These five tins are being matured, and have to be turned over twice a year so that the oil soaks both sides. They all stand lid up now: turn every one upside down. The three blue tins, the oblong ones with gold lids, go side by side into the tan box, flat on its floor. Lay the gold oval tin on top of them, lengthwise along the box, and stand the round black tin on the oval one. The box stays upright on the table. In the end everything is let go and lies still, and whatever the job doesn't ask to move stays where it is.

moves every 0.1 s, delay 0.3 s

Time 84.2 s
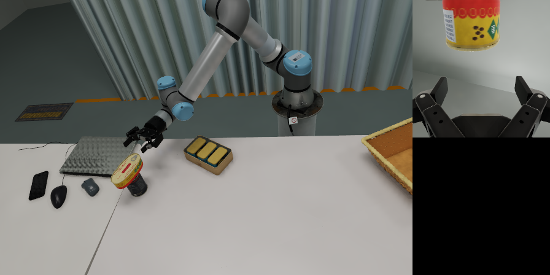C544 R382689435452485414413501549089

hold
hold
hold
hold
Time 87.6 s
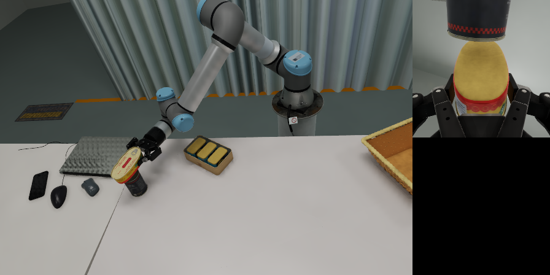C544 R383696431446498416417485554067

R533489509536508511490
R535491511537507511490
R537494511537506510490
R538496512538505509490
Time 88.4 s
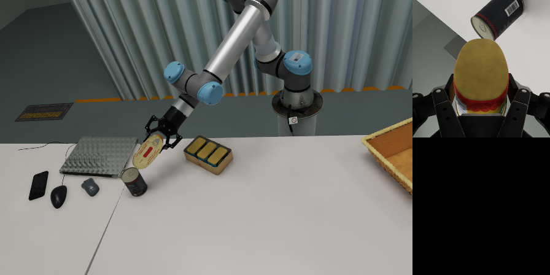C544 R406691438427547451437426522067

R541505512539502505490
R541506512539502504490
R539508513539502503490
R538509512539503502490
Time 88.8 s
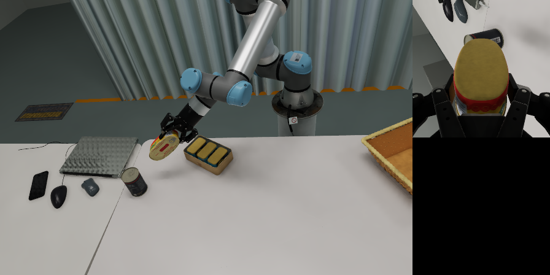C544 R421692443421558480444419485067

R536511511539502501490
R535512510539502500490
R532513510539503499490
R530514509539504499490
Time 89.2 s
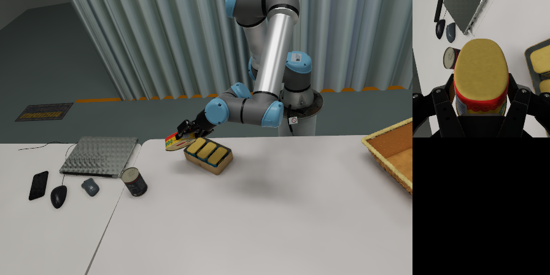C544 R436695448420558512445434449067

R525515508538504497490
R522514507537504497490
R517515506532504496490
R515516504527504497490
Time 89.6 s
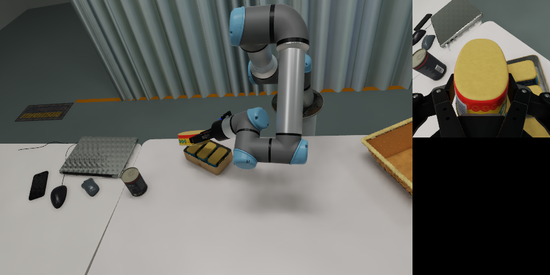C544 R447700452422546542441467426067

R510517503517503497490
R508518502511502499490
R504512501504500499490
R502505500
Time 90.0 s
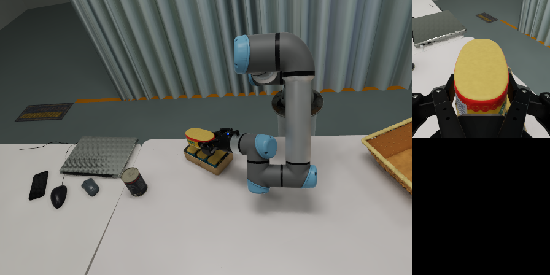C544 R452706454426531560437497423067

hold
hold
hold
hold
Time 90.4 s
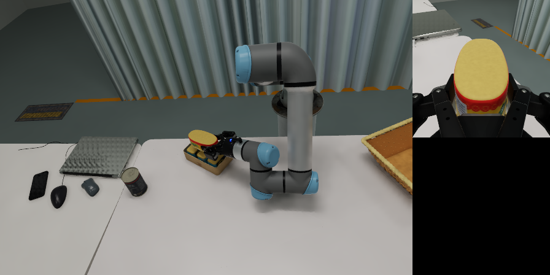C544 R453709454426529561436500423067

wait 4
R500506500
R500511500
R500515500
R500514499
R500511499
R501509499
R501505500
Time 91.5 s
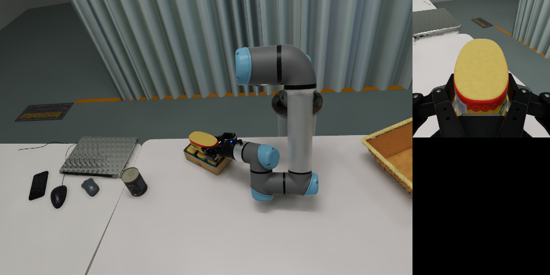C544 R453713454426529561437500423067

R500503500
hold
hold
hold
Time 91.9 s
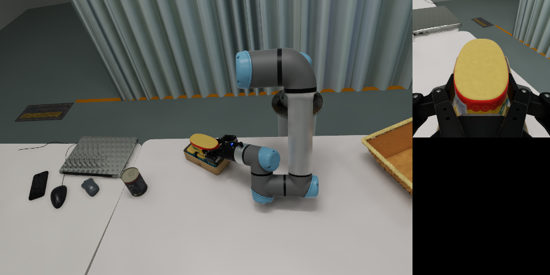C544 R453714454426529561437500423067

hold
R500501501501500500523
R500500500501500500523
R501490499501500500523
R502480496500500500514
R493464493499499498500
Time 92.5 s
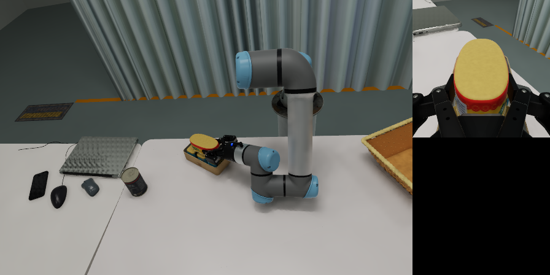C544 R453715454426529561437500423075

R484456491498497497500
R472463491496489490500
R468476493495481484500
R463490494494475481500
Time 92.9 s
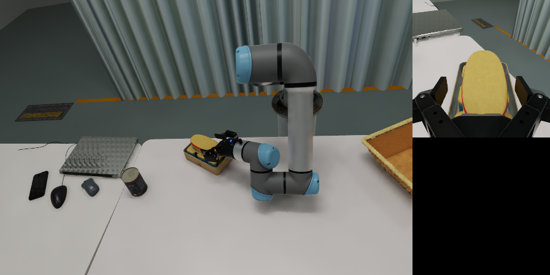C544 R451704452426531560438501422089

R464494495494475484500
R474497496496482490500
R471499496496480492500
R466503495495477492500
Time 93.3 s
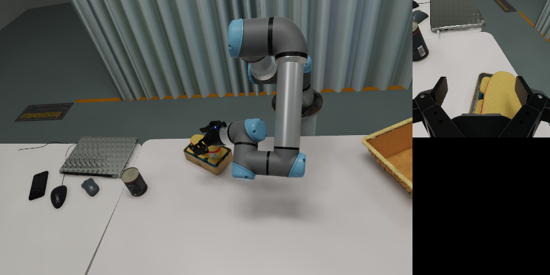C544 R439699449421549537460506408089

R454505495494470492500
R454507495494469494500
R454511495495469499500
R454512495494469501500
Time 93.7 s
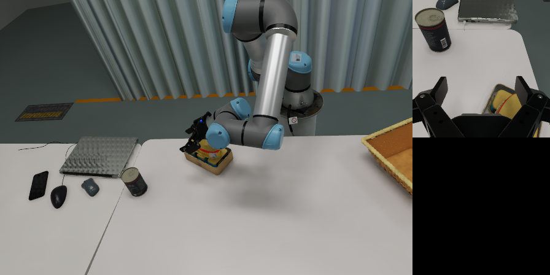C544 R426700448420560511489502401089

R455516495494469505500
R457516495493469506500
R460518495493470510500
R462520494492472512500
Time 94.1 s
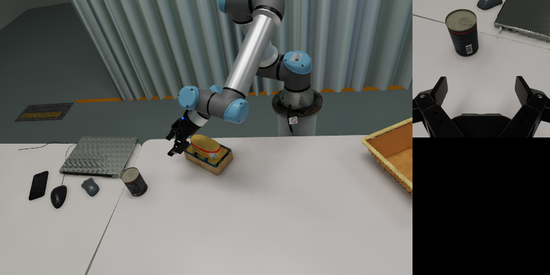C544 R409704446423559475527495404089

R467521494492475515500
R471521494492476516500
R478519494493481515500
R482518495493484513500
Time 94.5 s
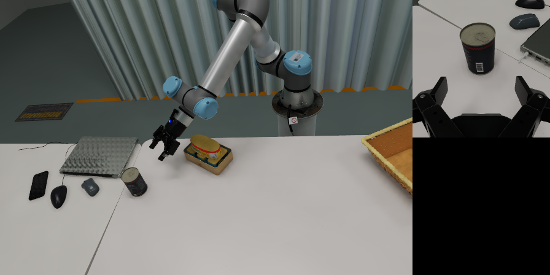C544 R395711443430544443560493421089

R487516494495491509500
R489517495497494506500
R495510495499498502500
R498505498
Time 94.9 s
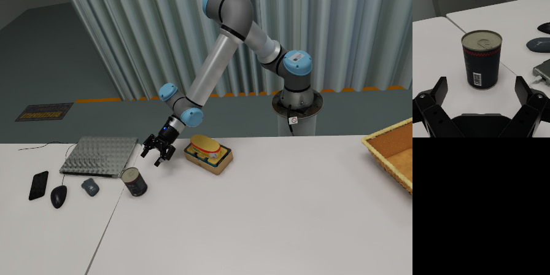C544 R388717441438527426576498436089

hold
hold
hold
R493502491
